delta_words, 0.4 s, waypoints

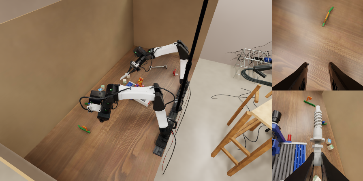R -64 821 995, -71 52 -47, -70 -50 51, 12. L -207 802 547, -34 94 1, 4 0 100, 36. Camera 1046, 0 72 70, 100 0 0

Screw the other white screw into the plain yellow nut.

R right 45 up 3 away 53 tipaway 6 ccw 3 tipleft 11 close 12 L right 0 tipaway 0 open 1
